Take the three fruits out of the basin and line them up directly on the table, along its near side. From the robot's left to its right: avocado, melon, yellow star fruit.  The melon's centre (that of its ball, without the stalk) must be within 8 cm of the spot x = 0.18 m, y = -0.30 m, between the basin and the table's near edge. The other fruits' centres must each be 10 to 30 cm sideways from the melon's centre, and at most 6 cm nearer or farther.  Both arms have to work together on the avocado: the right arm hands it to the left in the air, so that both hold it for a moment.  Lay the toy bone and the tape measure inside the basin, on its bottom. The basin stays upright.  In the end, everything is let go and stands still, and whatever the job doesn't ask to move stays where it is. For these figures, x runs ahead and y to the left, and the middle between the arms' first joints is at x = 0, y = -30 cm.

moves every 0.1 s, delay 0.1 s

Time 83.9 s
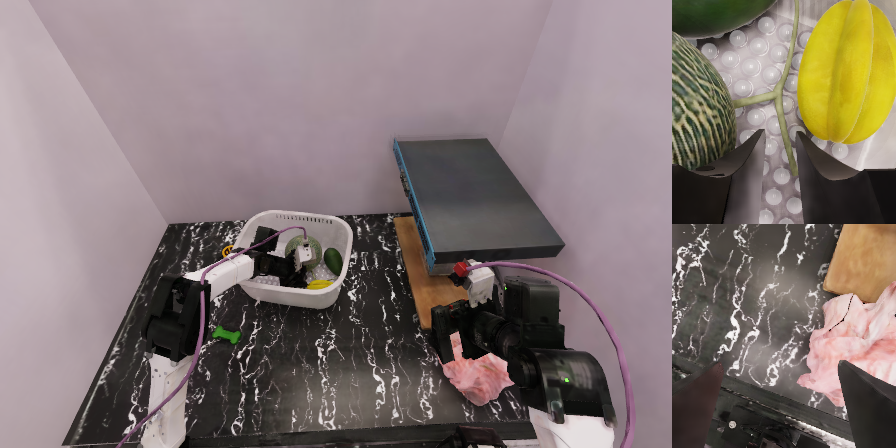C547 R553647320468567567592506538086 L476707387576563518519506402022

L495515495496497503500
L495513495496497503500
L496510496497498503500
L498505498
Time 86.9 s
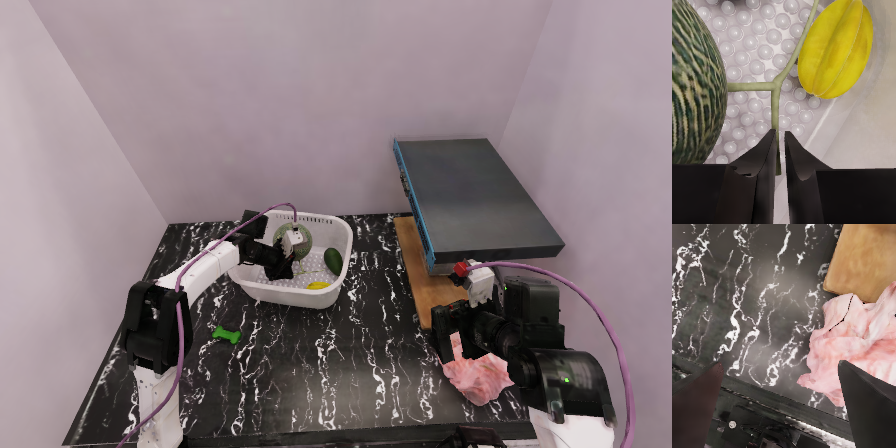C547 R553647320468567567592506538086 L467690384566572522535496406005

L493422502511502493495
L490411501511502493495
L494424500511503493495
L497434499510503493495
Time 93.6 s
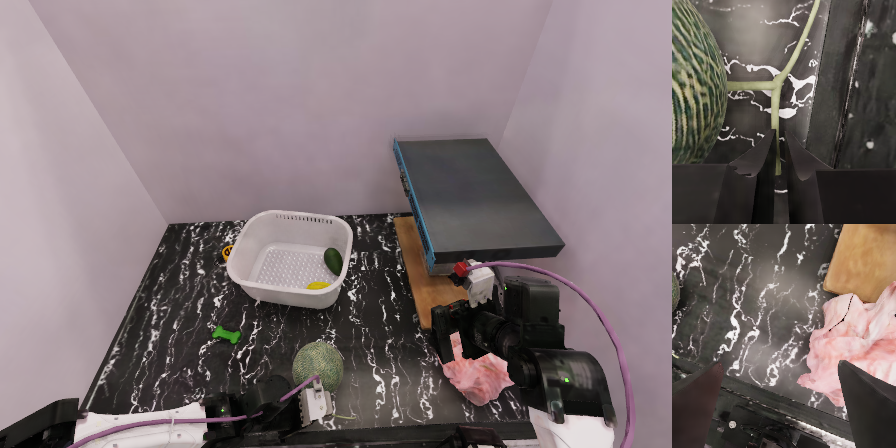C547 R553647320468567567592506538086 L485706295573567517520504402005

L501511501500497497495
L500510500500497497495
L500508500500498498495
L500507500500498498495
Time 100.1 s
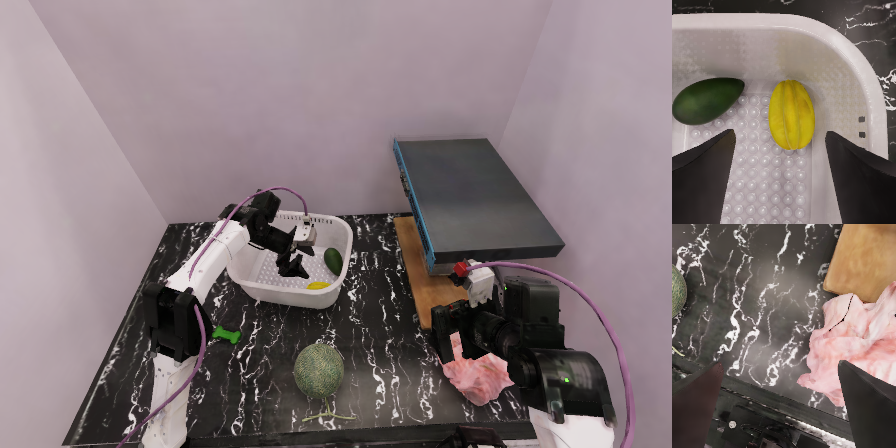C547 R553647320468567567592506538086 L483671378581558493484511402067

L497499502497504497500
L496498497497503497500
L497495494497502497500
L498493495498501496500
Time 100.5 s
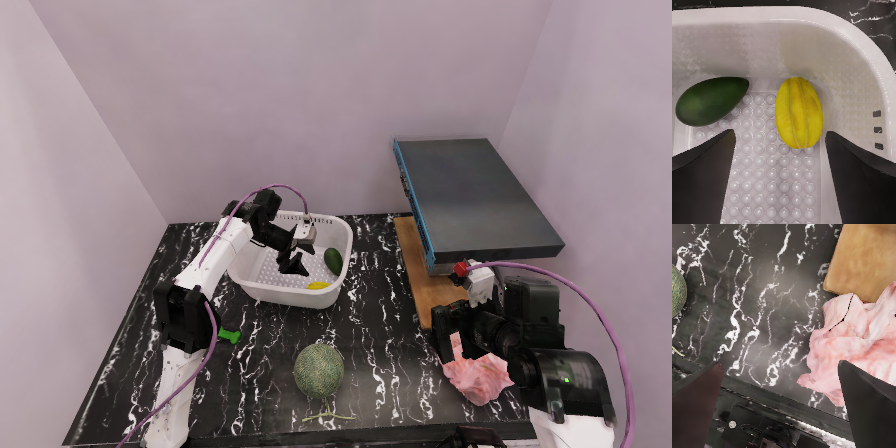C547 R553647320468567567592506538086 L483673380581558491482510402067

L498492496498501496500
L498493496498501496500
L498493497499501497500
L499494497
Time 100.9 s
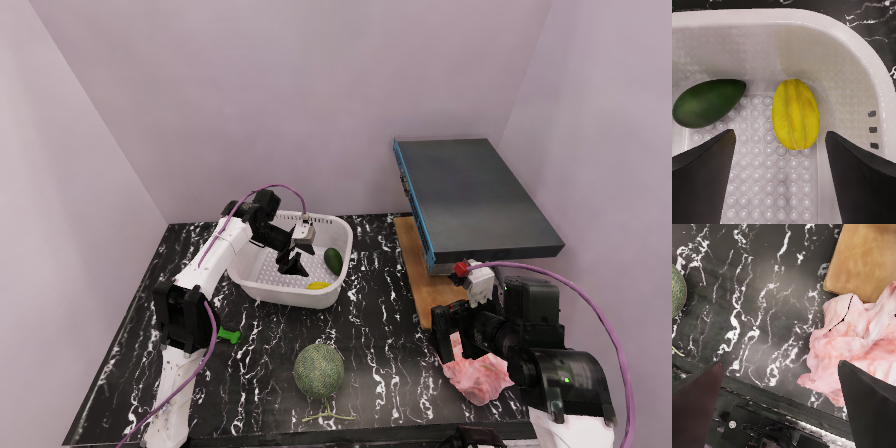C547 R553647320468567567592506538086 L483673379582556490482509402067

L500495498
L501495499
L500496499
L500496500
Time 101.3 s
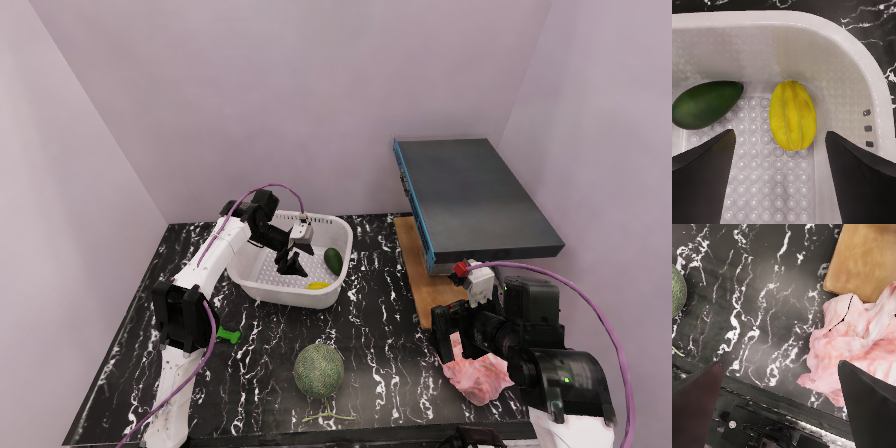C547 R553647320468567567592506538086 L483672378583555488481508402067

L500496501
L500496501
L501496501
L500496501
L500497500
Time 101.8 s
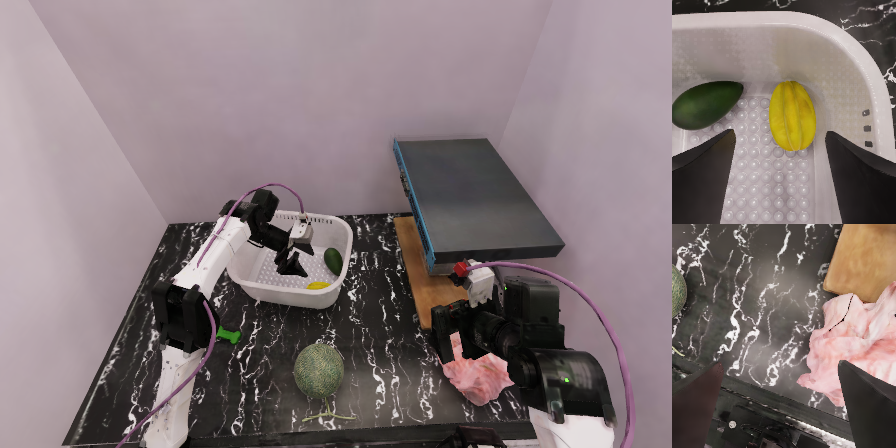C547 R553647320468567567592506538086 L483672379583555489481508402067

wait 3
L504514498499502501500
L508528496498505501500
L508529496498505501500
L511541495497507501500
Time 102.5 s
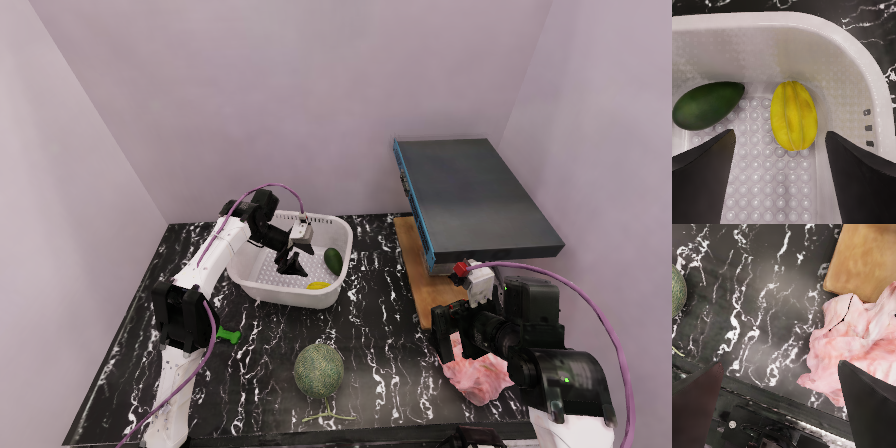C547 R553647320468567567592506538086 L483673379583555488480510403067

L514553494495508501500
L514552495495508501500
L516561493493509502500
L516564492493509502500
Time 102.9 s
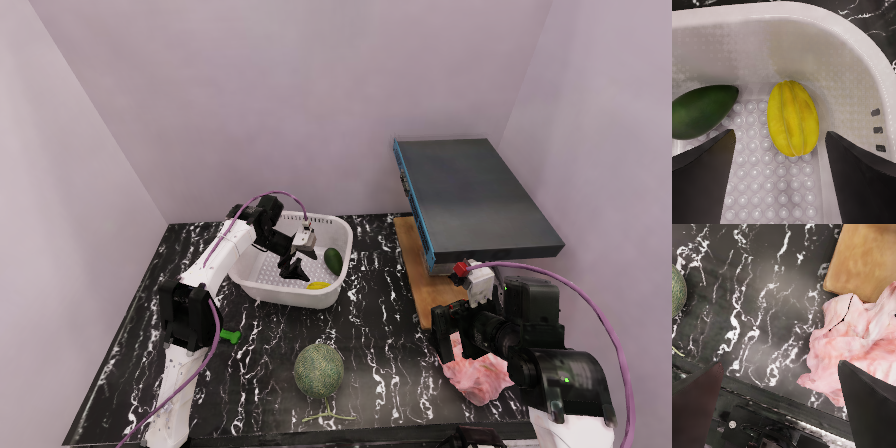C547 R553647320468567567592506538086 L484679378582556484475509404067

L513552493494507501500
L514551492494508501500
L516552491494509501500
L514545492495508500500
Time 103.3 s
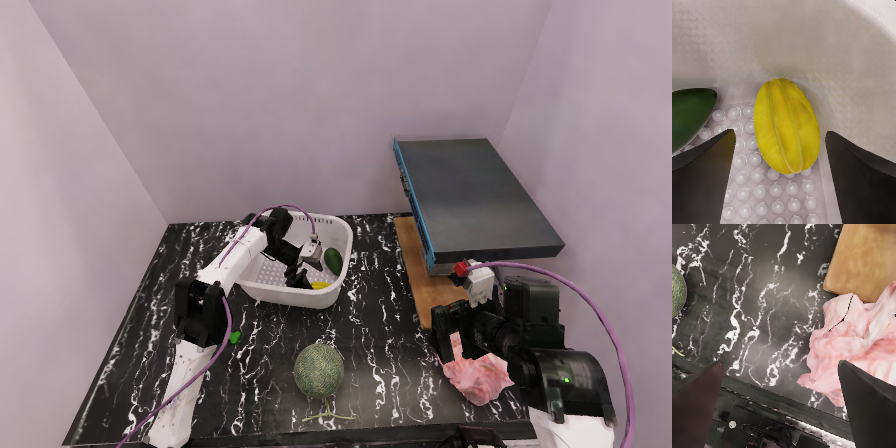C547 R553647320468567567592506538086 L488692378579556477468507406067

L509544490494506501500
L504538490494503501500
L501531492495502500500
L501532492494502501500
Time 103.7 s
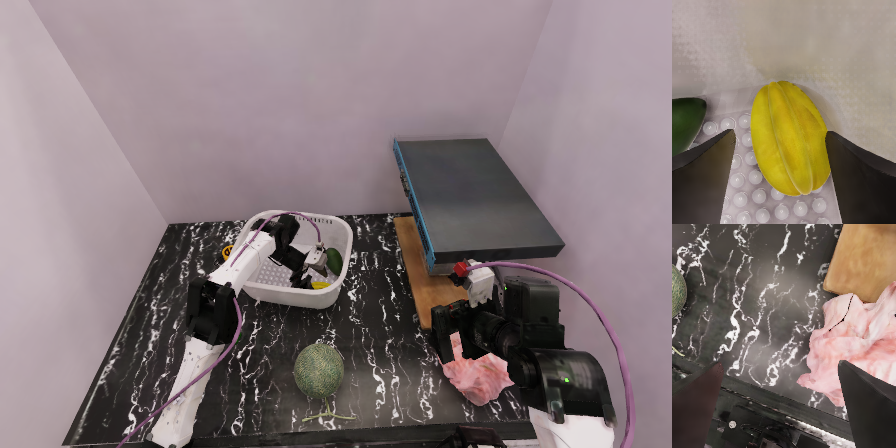C547 R553647320468567567592506538086 L490698377578556473464505407067

L501529495497502501500
L501528497498501502500
L501528497497501502500
L500528498498501502500
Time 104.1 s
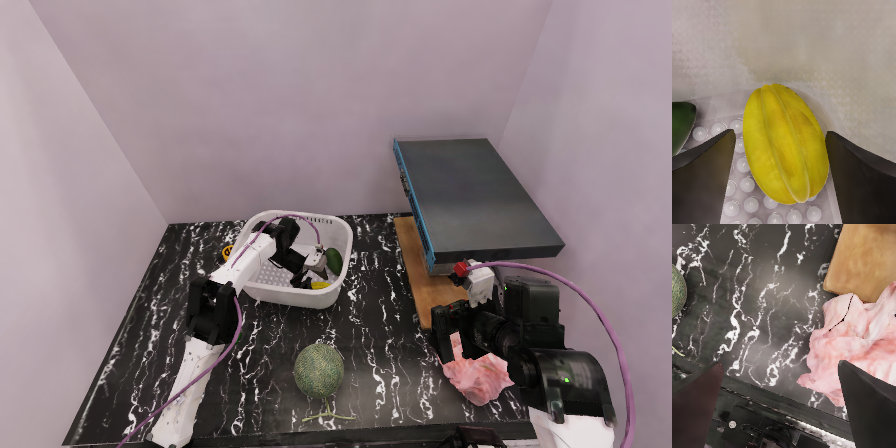C547 R553647320468567567592506538086 L490699375579554471464504407067

L500526500499501503500
L500526499499501503500
L499526499498501503500
L499526498498501503500
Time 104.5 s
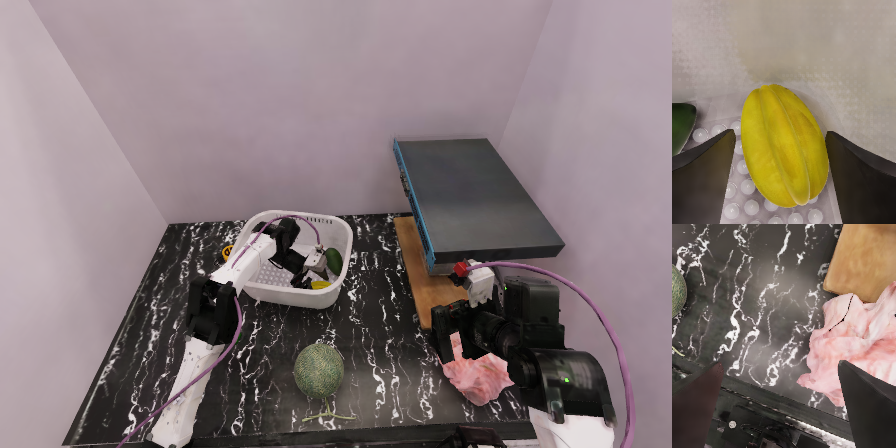C547 R553647320468567567592506538086 L490700376580553471464505407067

L499523497498501503460
L498515496498501503460
L498503497499500502460
L497503498499500502460
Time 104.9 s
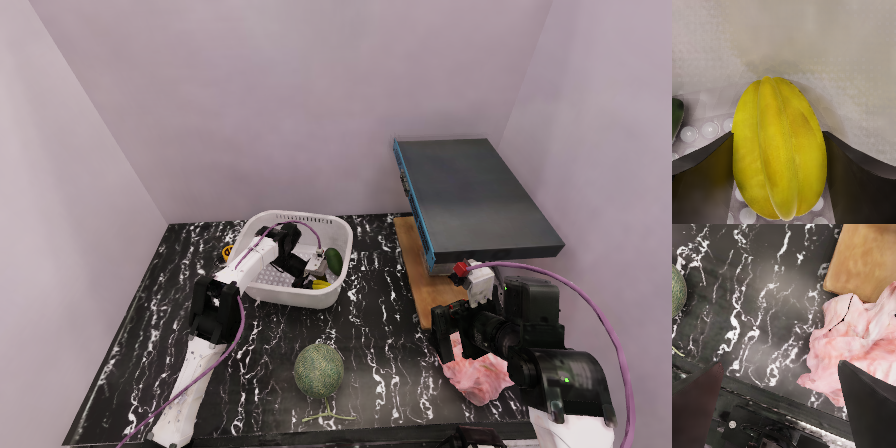C547 R553647320468567567592506538086 L490705376579554471463503407058

L498503498499500502460
L498503498499500502460
L498496498
L498489498
L499482498
L500475498
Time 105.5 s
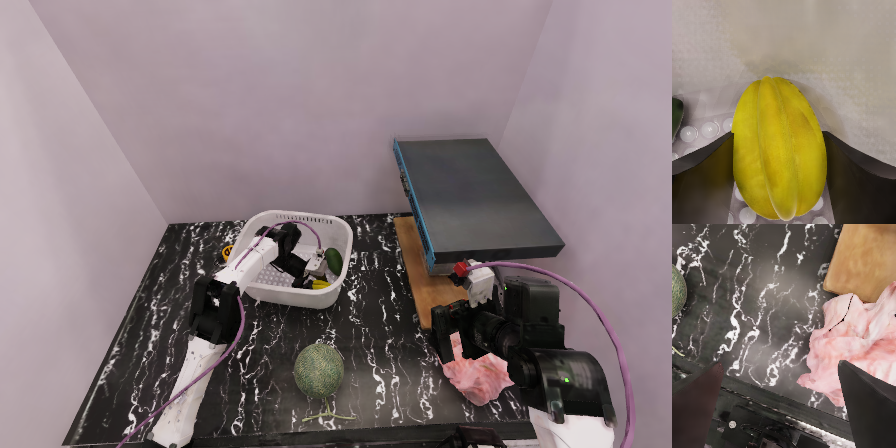C547 R553647320468567567592506538086 L489705376578556470463502407058

L497457501501496499490
L494439504502492497490
L490424506504489496490
L494424507505490494490
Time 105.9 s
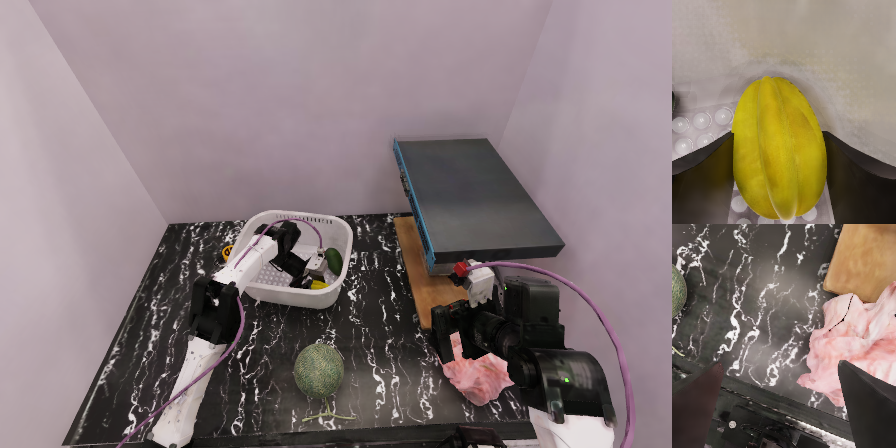C547 R553647320468567567592506538086 L488704375576558470464498407058

L492412512508489493490
L494430512507491493490
L490430511506489493490
L488423511506488493490
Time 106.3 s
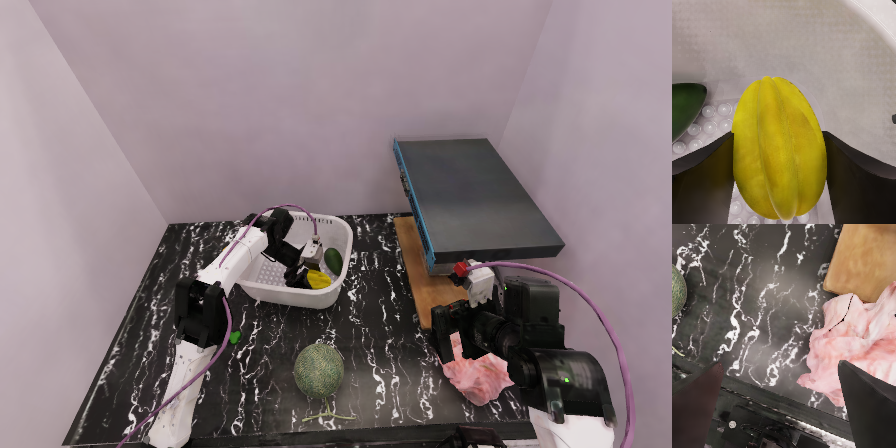C547 R553647320468567567592506538086 L485690376578559478472502404058

L490428510507489493490
L493435508507492493490
L497447506507495493490
L500459504505497494490
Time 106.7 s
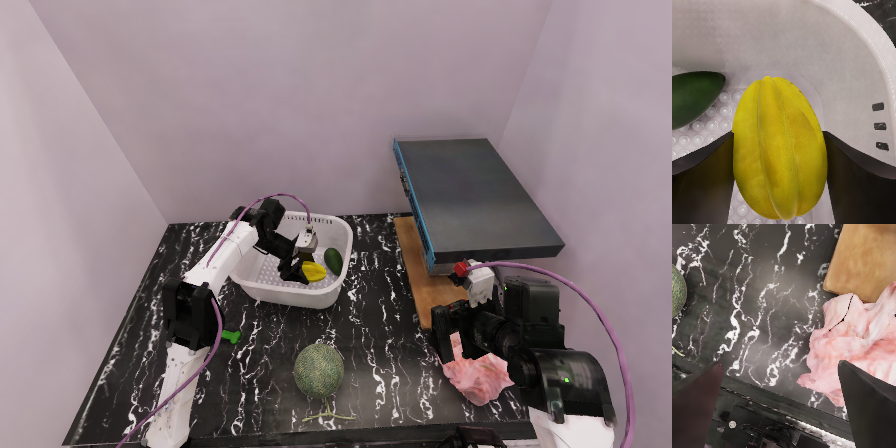C547 R553647320468567567592506538086 L483681378579559484478504403058

L500463504505497494490
L501462504505497494490
L500465503505498494490
L501469503505499494490
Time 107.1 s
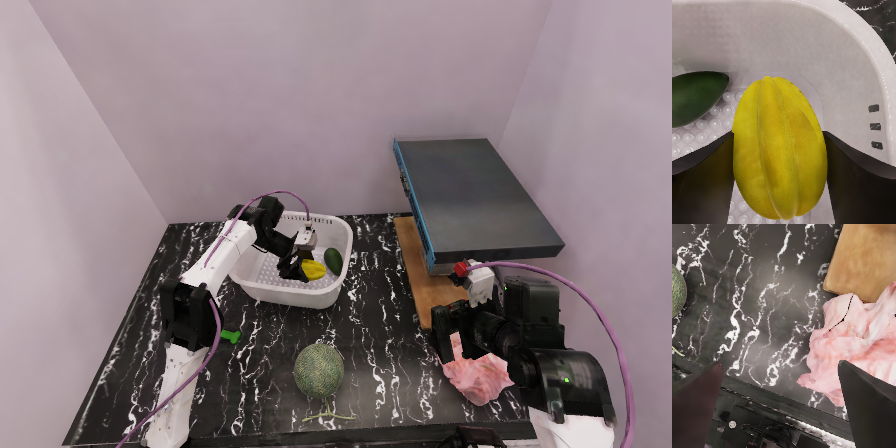C547 R553647320468567567592506538086 L483678378580559486480504402058

L502477502504500495490
L503489500501500496490
L503501498
L503507498
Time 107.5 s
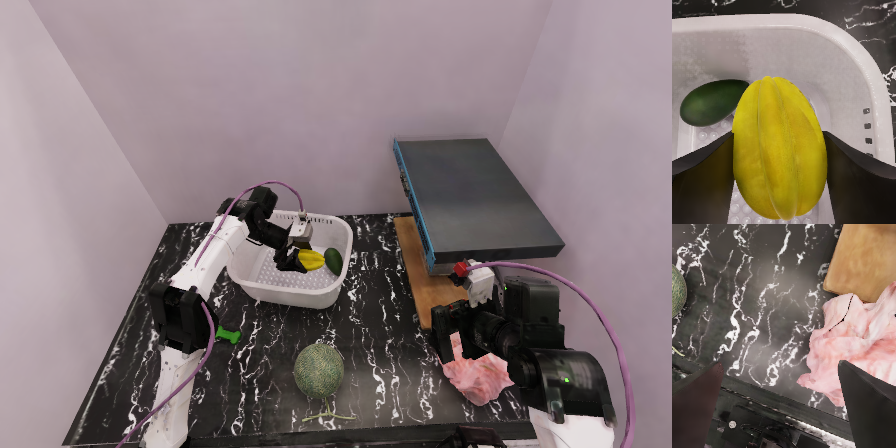C547 R553647320468567567592506538086 L482670379582556491482511402058

L501508498
L501507498
L500505499
L500503499
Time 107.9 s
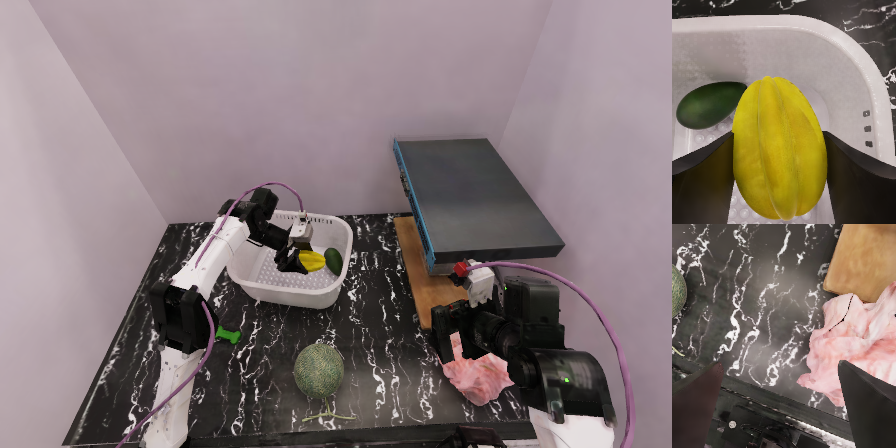C547 R553647320468567567592506538086 L483671379583555490482510402058

L500503499
L500502499
hold
hold
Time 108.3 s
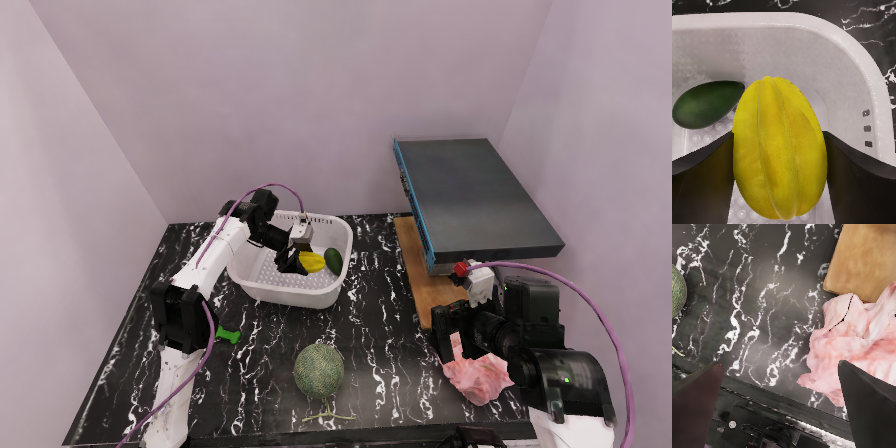C547 R553647320468567567592506538086 L483672379583555489482509402058

hold
L509492490500501499490
L518485480
L525478471500502498490
L524476476502502497490
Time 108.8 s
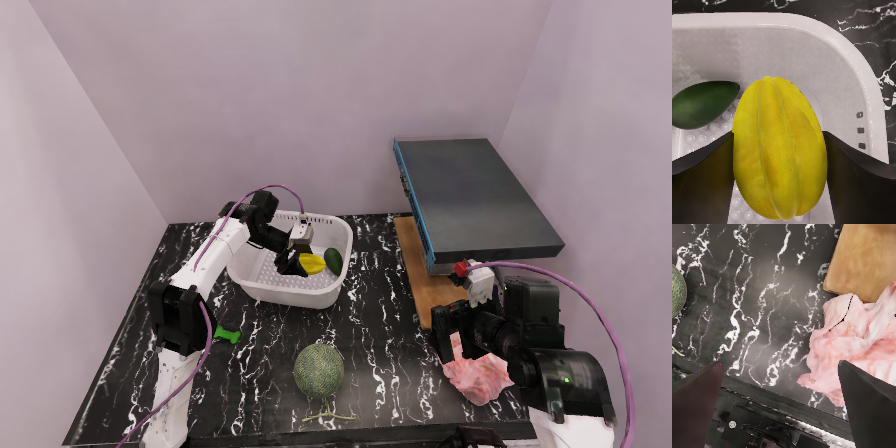C547 R553647320468567567592506538086 L483671376583555489482507402058

L527476475503502497490
L526482475501501497490
L527487472499500497490
L530492470
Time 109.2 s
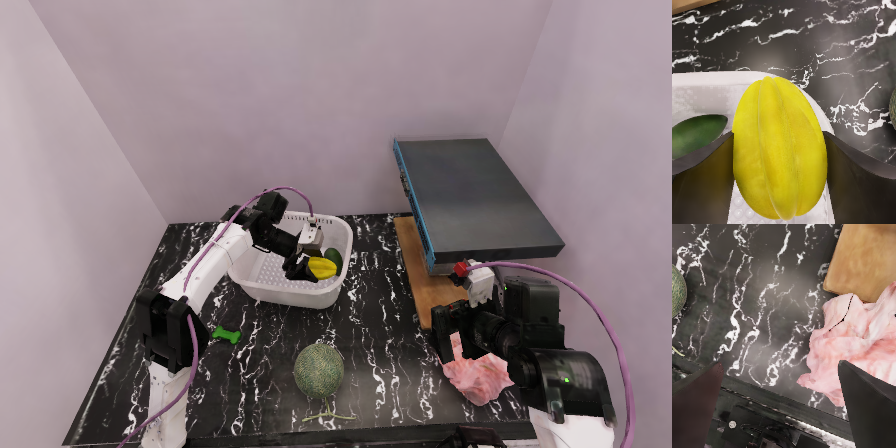C547 R553647320468567567592506538086 L492664366584553487479509403058

L533495467502500498490
L532498470503499498490
L530505474504498499490
L529511479505497500490
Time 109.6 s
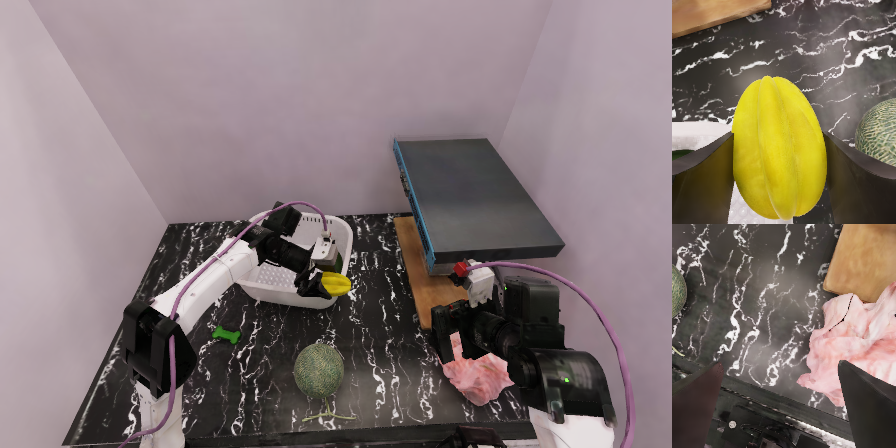C547 R553647320468567567592506538086 L500662353585550483476507403058

L528518480506496500490
L522515490506496501490
L522514490506495500490
L525513491507495500490
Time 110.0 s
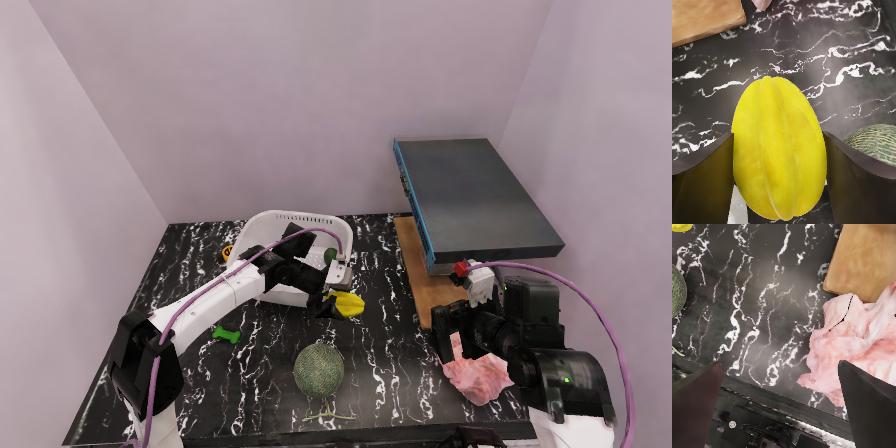C547 R553647320468567567592506538086 L507667343585550482475507404058

L526518484506495500490
L523513490506496500490
L525514489505496499490
L526515491504496498490
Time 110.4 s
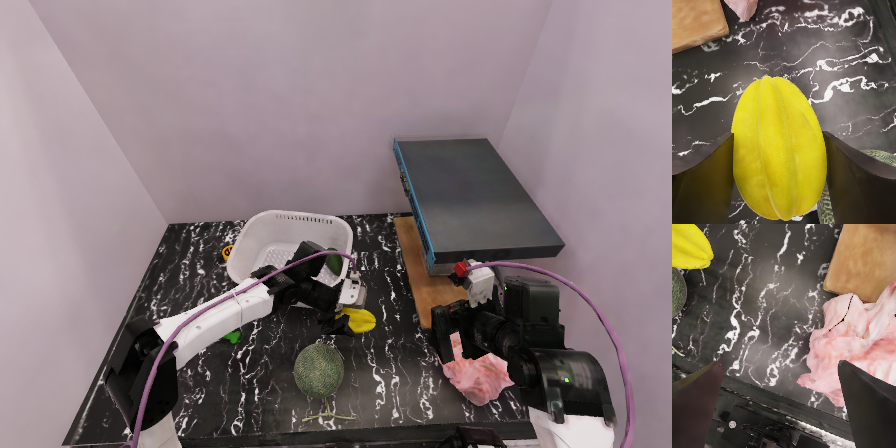C547 R553647320468567567592506538086 L515673334584550481474508404058

L527520486503496499490
L524516490503496499490
L527516488503497499490
L527519489502496498490
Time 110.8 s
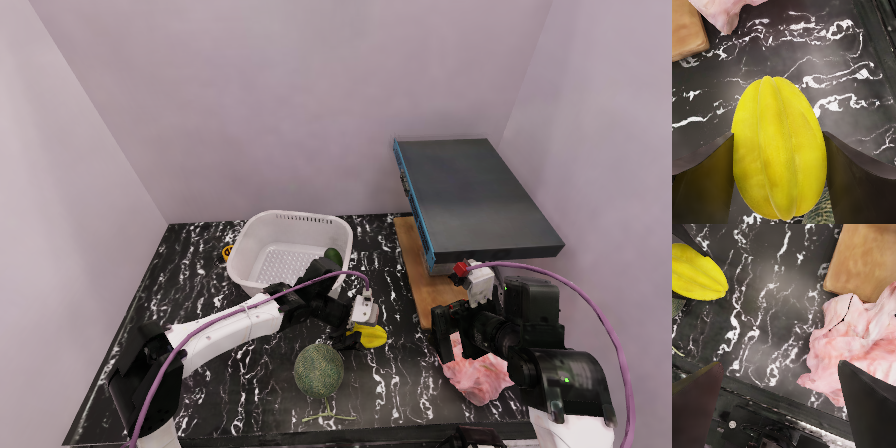C547 R553647320468567567592506538086 L520677327584550480473508404058

L530526486501496499490
L524525491501496500490
L526532492500497501490
L525541495499496503490
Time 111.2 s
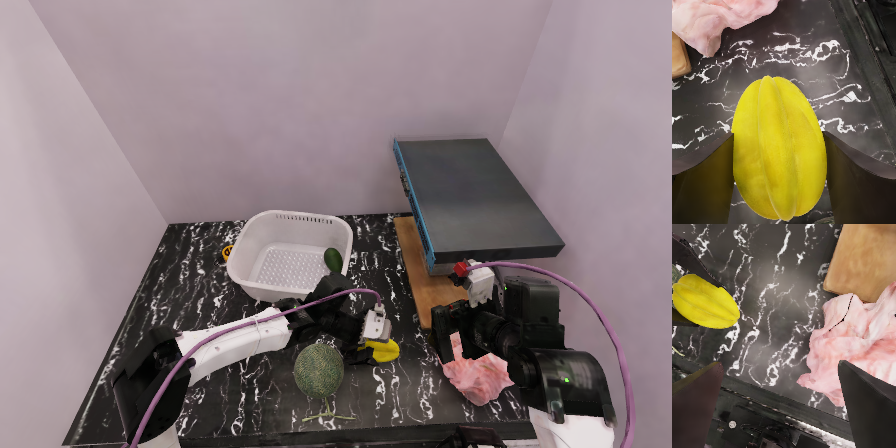C547 R553647320468567567592506538086 L526679320586547478472508404058

L523546497499495504490
L518552499498495506490
L515548501499496506490
L513543506499496506490
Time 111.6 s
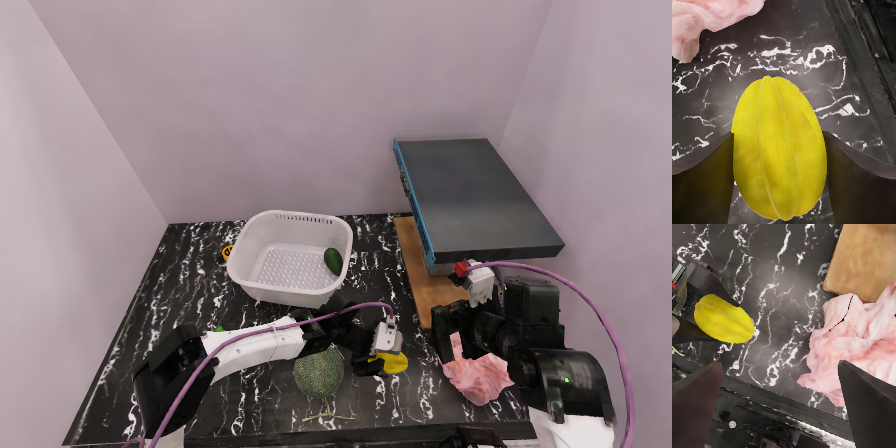C547 R553647320468567567592506538086 L531688317584548477471504404058

L511539508500495506490
L510532508501496505490
L511525509502496503490
L512520510503496501490
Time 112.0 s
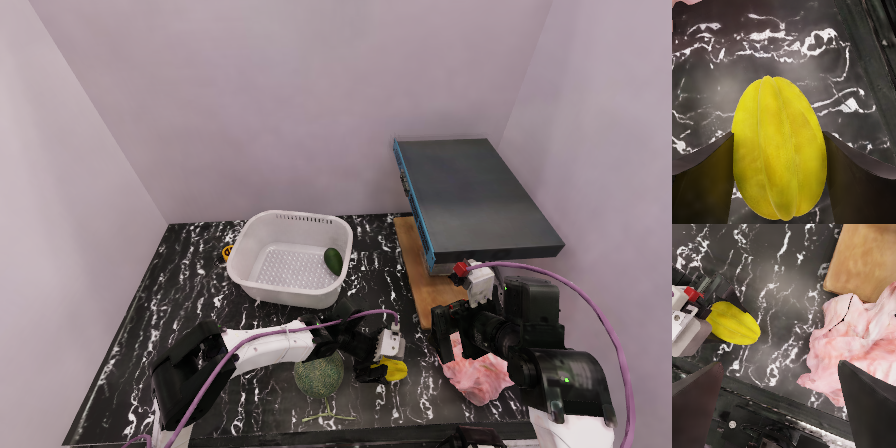C547 R553647320468567567592506538086 L531697316582552475472499404058

L513520510504496500490
L512519509504496500490
L511521508504497501490
L510522507503497501490
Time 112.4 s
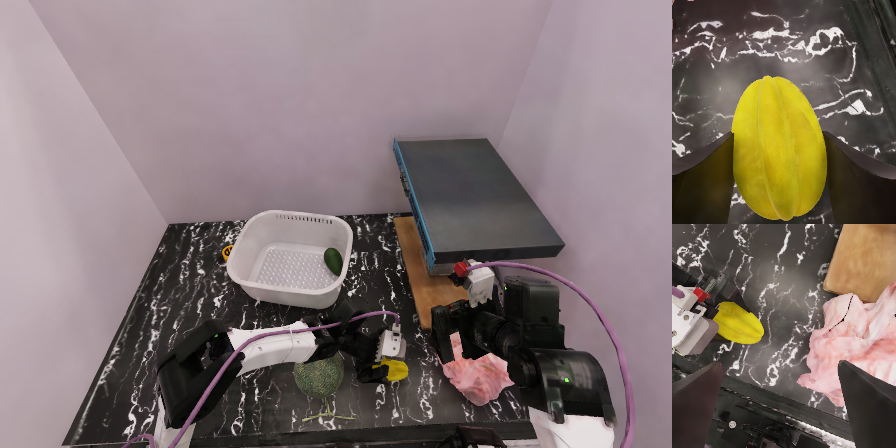C547 R553647320468567567592506538086 L533699317582551476472499404058

L509522507503497502490
L508521507503497502490
L508519506503497502490
L508517507503497501490
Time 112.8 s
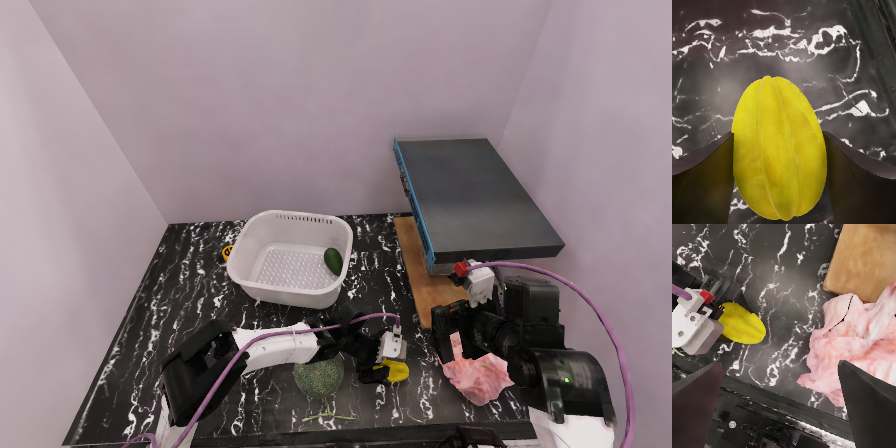C547 R553647320468567567592506538086 L533701317582551476472499404058

L508517507503497501490
L507517507503497502490
L506517506503497502490
L506517506503497502522
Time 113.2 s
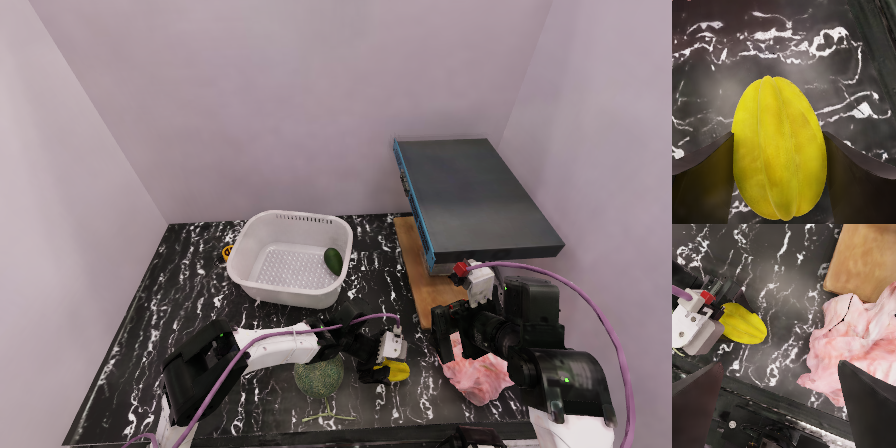C547 R553647320468567567592506538086 L534701317583551476472500404058

L506517506503497502522
L505515505502497502521
L504509505502497501500
L504500505
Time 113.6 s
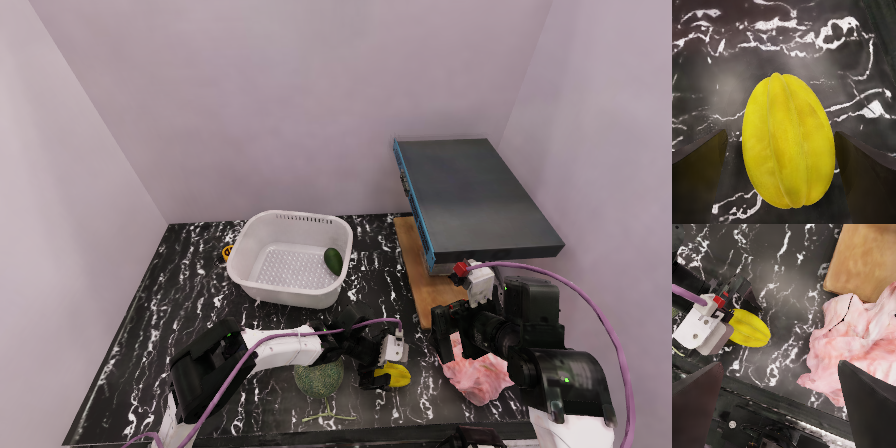C547 R553647320468567567592506538086 L534706317582553478474500404079

L503495504
L502495502
L501496500
L501496500
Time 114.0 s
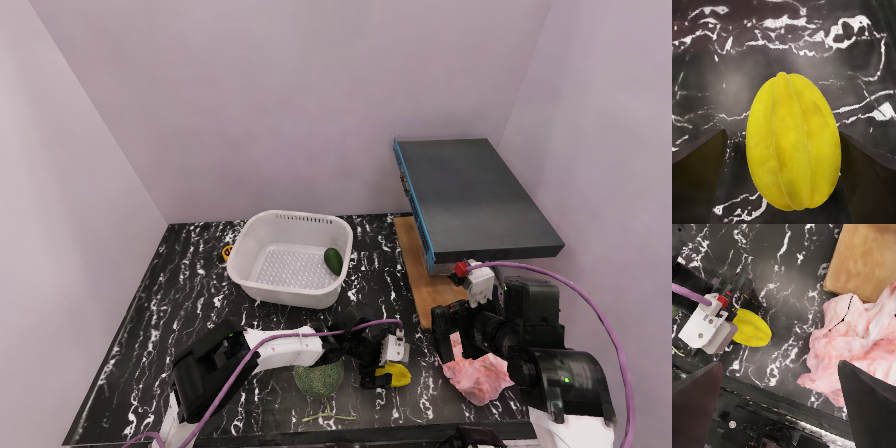C547 R553647320468567567592506538086 L535706318582553480476502403079

L501496500
L501497499
L500497499
L499498499
L499498499
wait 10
L496484499500501499500
L493470500501501497500
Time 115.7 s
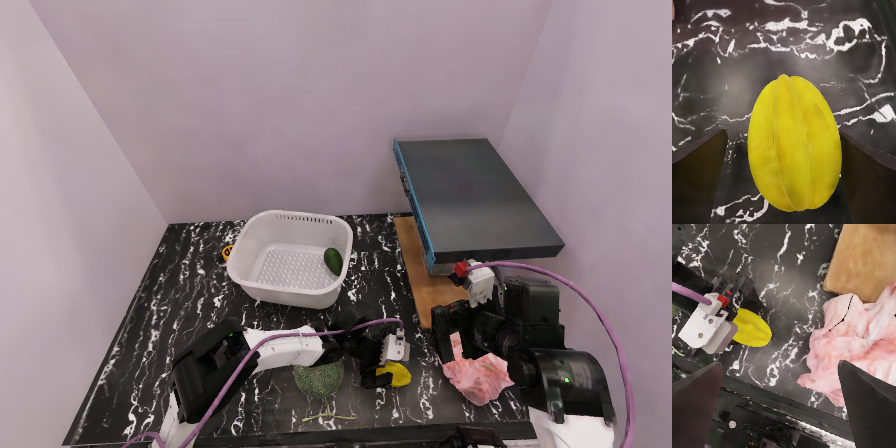C547 R553647320468567567592506538086 L535706319582553480476502403079

L491457501503501495500
L484452502500497494500
L474458504496493496500
L474480504494493500500
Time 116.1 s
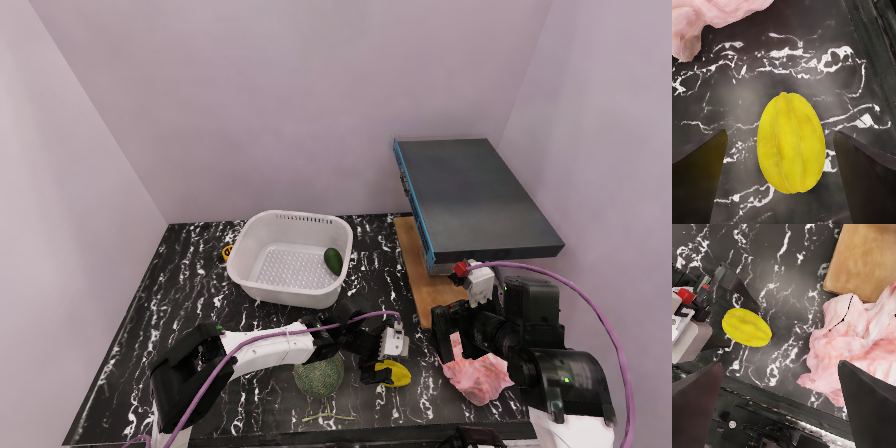C547 R553647320468567567592506538086 L534691318586548482476507403079

L467492507489489502500
L463498507485485503500
L454499506480482503500
L454489510480480500500
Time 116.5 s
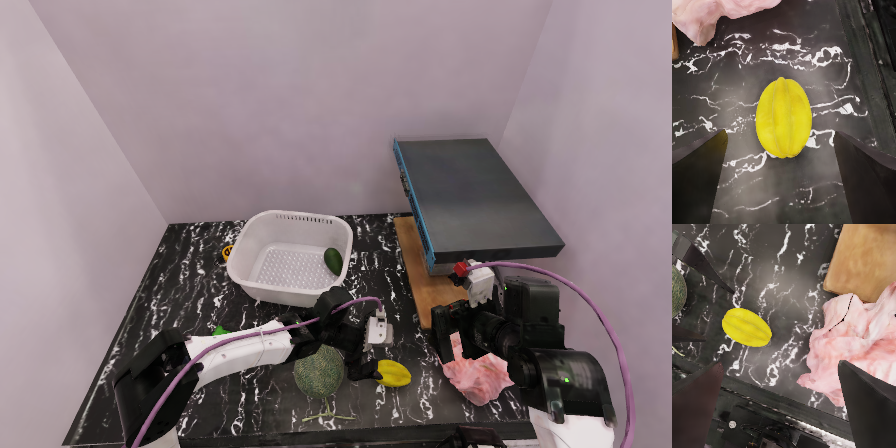C547 R553647320468567567592506538086 L525685319588546486486498401079

R490504510501501498500 L461483512483481498500
R479507520501502496500 L467486510485483498500
R471511530502503495500 L471490508486484498500
R473512539503508494500 L472495507485485499500
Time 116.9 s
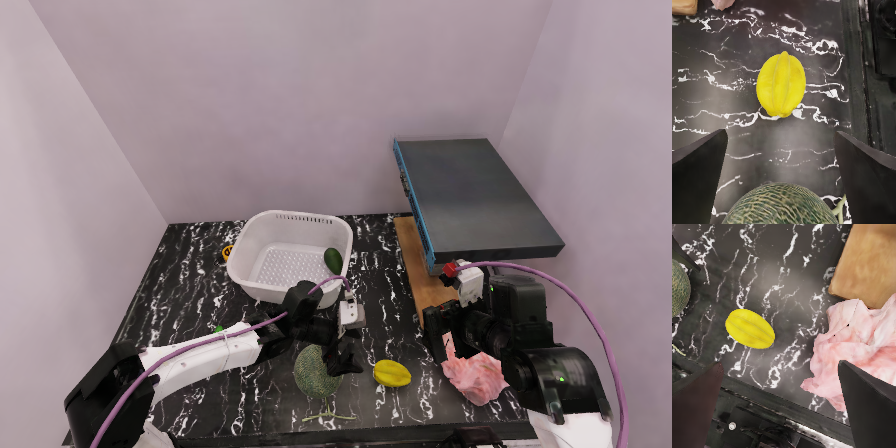C547 R548648321466568565590504543086 L513678321590544496503484401079

R478512544504513494500 L471496507486485500500
R479509546506514493500 L471494509486485500500
R486504534507513496500 L478499506489489500500
R486504534507512496494 L477502505488489501500
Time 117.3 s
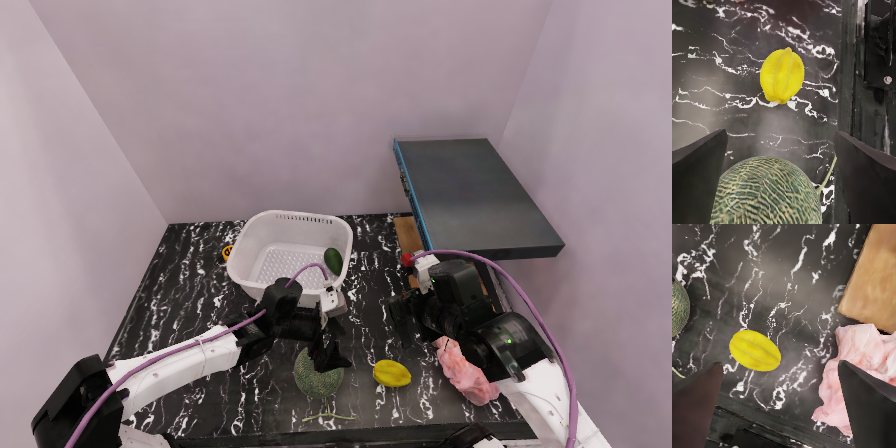C547 R537655332473573563591497542086 L504672323591540505517472405079

R484501533508511496494 L475505504487489502500
R476505538507510495495 L470504505485487502500
R480502530506508496500 L475504504488489502500
R481497532508509497500 L476503504488489502500
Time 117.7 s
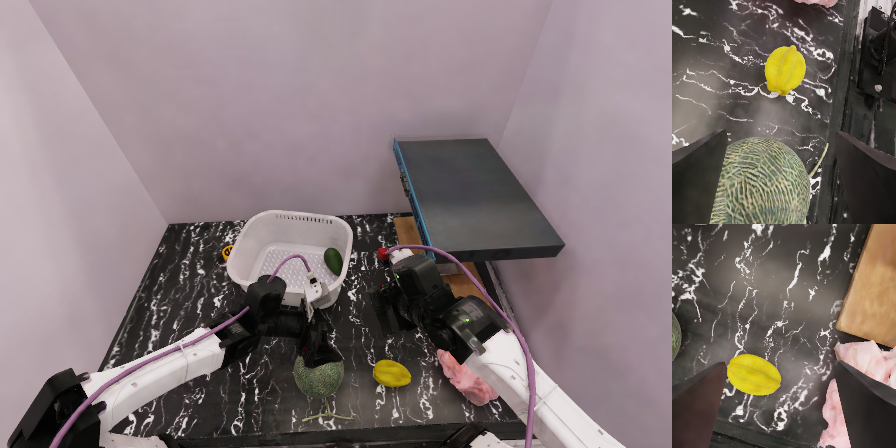C547 R530661339482575564592490538081 L498669325591540511526464410079

R480489535511509498500 L475504503487489502500
R472490541511508497500 L470505504484487502500
R477493532509506498500 L475507503487490502500
R479495531508507497500 L476506503487490502500
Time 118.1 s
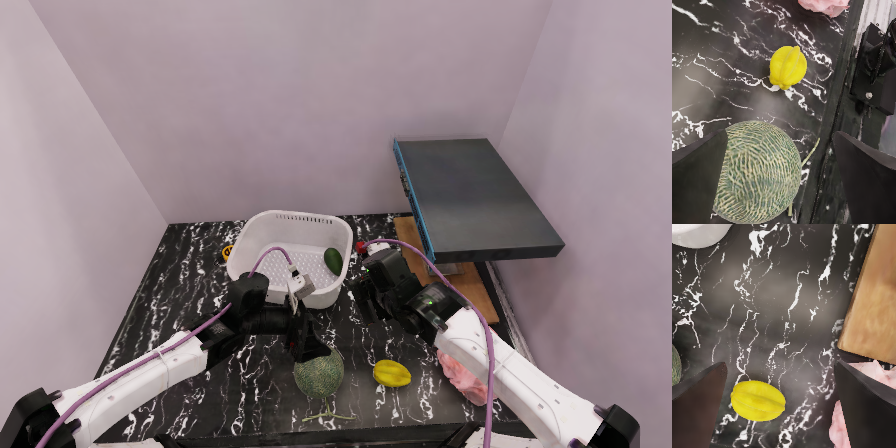C547 R523663347487573567592484535081 L491666326590540517535456417079

R478493532509508497500 L476506502486490502500
R471494538510508496500 L470505504484487502500
R477495530508506497500 L476507503487490502500
R479497529508507497493 L476506502486490502500
